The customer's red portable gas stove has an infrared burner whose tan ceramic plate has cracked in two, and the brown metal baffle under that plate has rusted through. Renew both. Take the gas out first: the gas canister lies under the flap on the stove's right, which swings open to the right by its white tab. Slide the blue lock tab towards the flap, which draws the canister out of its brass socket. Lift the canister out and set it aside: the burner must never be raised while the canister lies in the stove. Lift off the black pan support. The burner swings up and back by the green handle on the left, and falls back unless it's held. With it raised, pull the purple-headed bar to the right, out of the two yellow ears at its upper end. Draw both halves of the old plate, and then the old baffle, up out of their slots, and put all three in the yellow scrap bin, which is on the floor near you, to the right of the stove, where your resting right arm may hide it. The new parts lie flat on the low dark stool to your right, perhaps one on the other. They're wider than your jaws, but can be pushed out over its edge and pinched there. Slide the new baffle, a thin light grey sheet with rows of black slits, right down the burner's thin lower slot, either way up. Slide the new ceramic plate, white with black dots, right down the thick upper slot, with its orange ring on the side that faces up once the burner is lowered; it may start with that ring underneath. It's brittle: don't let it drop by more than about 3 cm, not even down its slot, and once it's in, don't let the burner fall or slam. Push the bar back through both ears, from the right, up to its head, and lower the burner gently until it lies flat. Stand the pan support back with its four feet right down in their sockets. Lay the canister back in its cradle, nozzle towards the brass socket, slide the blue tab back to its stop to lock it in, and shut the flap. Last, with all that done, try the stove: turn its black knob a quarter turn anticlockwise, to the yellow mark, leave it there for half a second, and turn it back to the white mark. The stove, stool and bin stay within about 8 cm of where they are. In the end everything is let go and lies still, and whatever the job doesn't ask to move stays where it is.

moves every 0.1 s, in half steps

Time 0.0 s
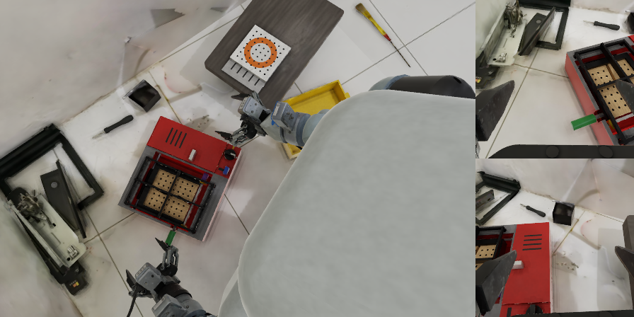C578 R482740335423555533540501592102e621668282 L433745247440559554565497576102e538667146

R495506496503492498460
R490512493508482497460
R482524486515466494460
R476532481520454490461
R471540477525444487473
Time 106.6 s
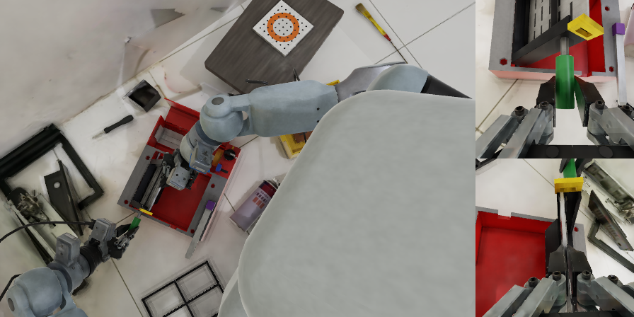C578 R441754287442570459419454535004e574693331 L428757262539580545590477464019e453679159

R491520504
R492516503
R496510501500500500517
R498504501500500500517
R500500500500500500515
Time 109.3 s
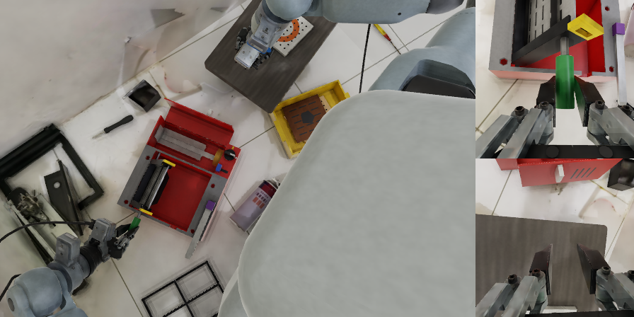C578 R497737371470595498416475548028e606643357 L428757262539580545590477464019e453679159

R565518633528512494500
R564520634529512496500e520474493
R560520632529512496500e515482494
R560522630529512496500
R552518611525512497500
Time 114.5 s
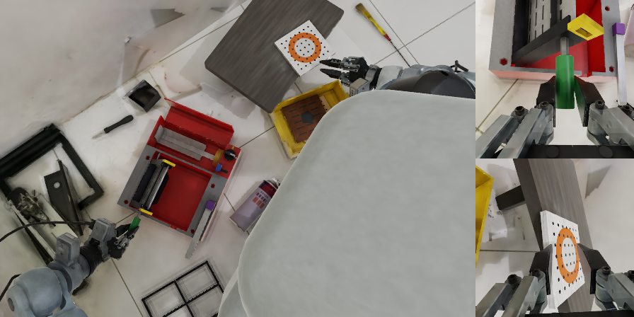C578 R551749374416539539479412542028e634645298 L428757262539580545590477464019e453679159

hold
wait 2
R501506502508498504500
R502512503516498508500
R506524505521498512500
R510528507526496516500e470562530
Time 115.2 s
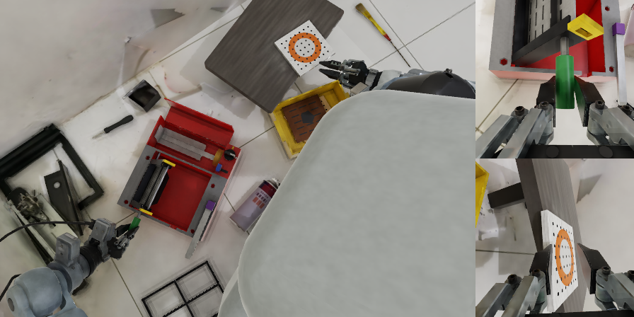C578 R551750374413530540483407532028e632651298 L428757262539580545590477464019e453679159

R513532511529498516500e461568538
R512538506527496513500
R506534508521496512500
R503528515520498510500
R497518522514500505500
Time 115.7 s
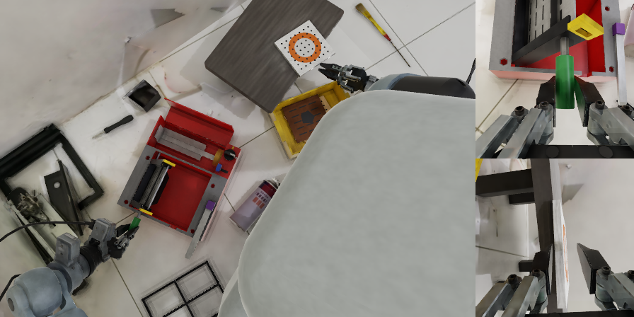C578 R552756377409507541495400508028e621669306 L428757262539580545590477464019e453679159

R491514524507502502500
R486504525
R487502522
R492500513500500500472
R498500507500500500472
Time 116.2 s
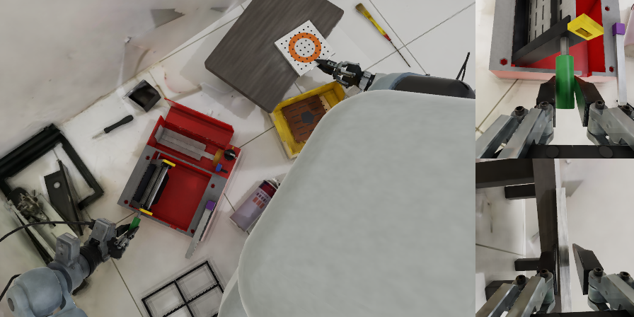C578 R550757381409505541497400506015e617673308 L428757262539580545590477464019e453679159

R500502503499500498482
R501502502499500498491
R500502500500500500491
R502502499500500500491
hold
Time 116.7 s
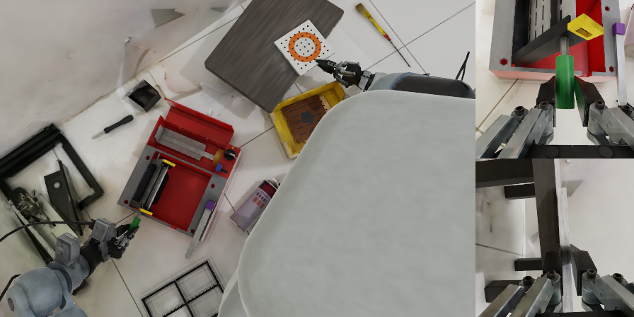C578 R550757381409505541497400506011e617672309 L428757262539580545590477464019e453679159

hold
hold
R502480499
R500460500
R496438498
R492426496500498500491
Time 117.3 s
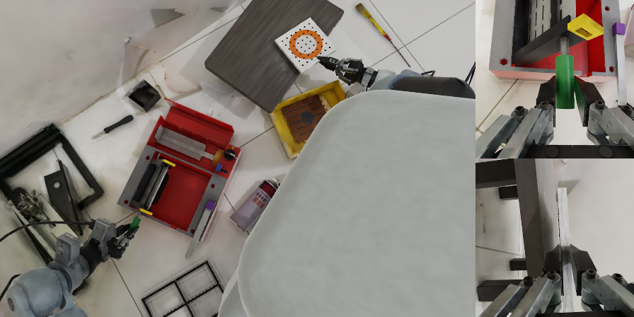C578 R550752381409507542496400507010e622667307 L428757262539580545590477464019e453679159

R465428479494494502491
R440438465491492504491
R406448442486488505491
R389454433482486503491e521458509
R378454425479484505491e516464518
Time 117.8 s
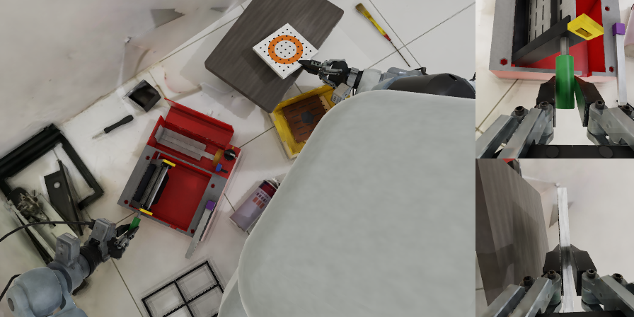C578 R531739370406511533495402519010e630655305 L428757262539580545590477464019e453679159

R377456419479482505491
R378458418479484505491
R378456421479484505491
R378456418481484501491
R380454417482482499491
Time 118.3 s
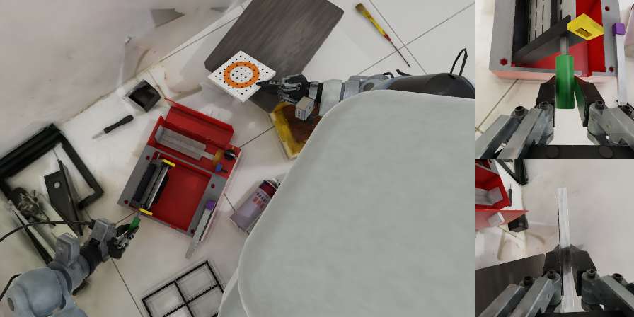C578 R503732350403516517491407536010e630652309 L428757262539580545590477464019e453679159

R388450408482480489491e498486541
R393450405483478483491e497482550
R407448397483478477491
R418452399487478472491
R429450403490478470491
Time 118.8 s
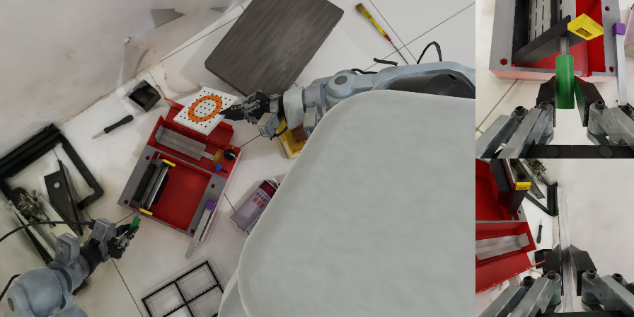C578 R481725327409540497463419545010e628650320 L428757262539580545590477464019e453679159

R437452407490478470491
R445454411493478470491
R449456416495478469491
R453458423496482474491
R454458430496484478491
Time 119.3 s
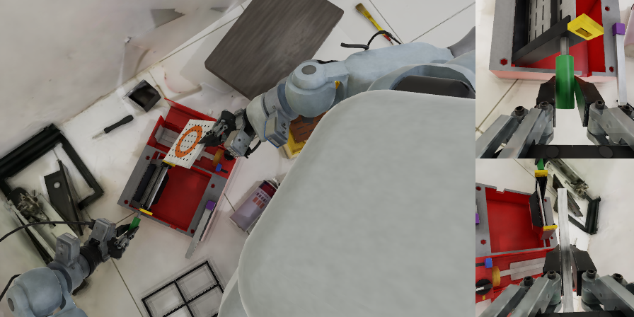C578 R471719307427565480433438541010e614660335 L428757262539580545590477464019e453679159

R458466429495484476491
R455466431493484478491
R449474423495486484491
R444484417498488487491
R449498416498492494491
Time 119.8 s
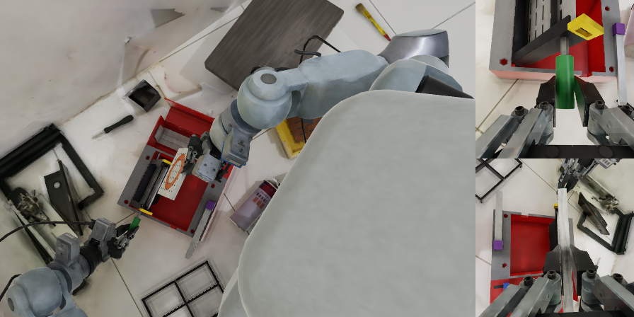C578 R461716289443577470419454535010e587681341 L428757262539580545590477464019e453679159

R451506427e425570448
R470522455e468552439
R480526480
R491520501
R496506501e501506487
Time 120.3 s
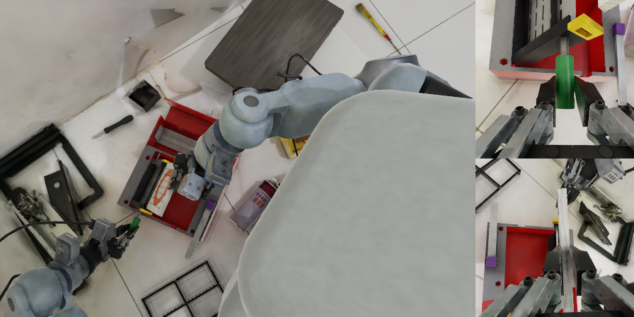C578 R455720282444577470418454534010e579690333 L428757262539580545590477464019e453679159

Re502506489
hold
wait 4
R497500500
R496502501
R494508502e503512473
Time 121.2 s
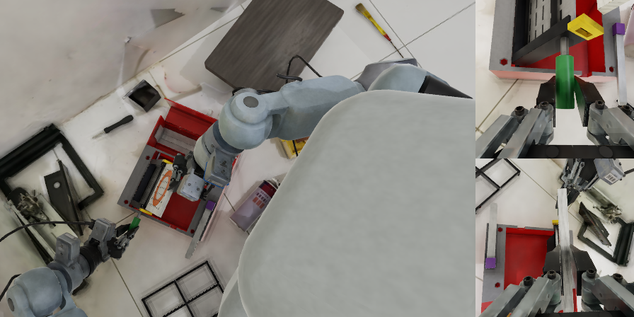C578 R454720282443577469418453534010e579691331 L428757262539580545590477464019e453679159

R492512503e502516466
R494516502
R494516505
R494516505
R492514503e501510477
